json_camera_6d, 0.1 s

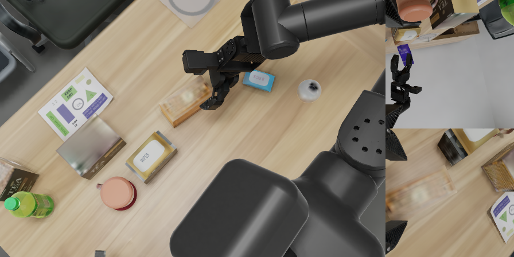R 18 -108 1029, -42 30 86, -17 -95 25, 90. L -212 275 865, 8 -99 12, 23 -10 -97, 108. Camera 1109, 0 -23 -97
{"right": {"position": [0.018, -0.108, 1.029], "rotation": [-0.895, 0.040, -0.445, -0.166, -0.955, 0.247], "gripper": 0.090}, "left": {"position": [-0.212, 0.275, 0.865], "rotation": [-0.971, -0.105, -0.215, 0.226, -0.103, -0.969], "gripper": 0.108}}

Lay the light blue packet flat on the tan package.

{"right": {"position": [0.103, -0.143, 1.072], "rotation": [-0.897, -0.148, -0.416, 0.042, -0.967, 0.253], "gripper": 0.090}, "left": {"position": [-0.212, 0.275, 0.865], "rotation": [-0.971, -0.106, -0.215, 0.225, -0.104, -0.969], "gripper": 0.108}}
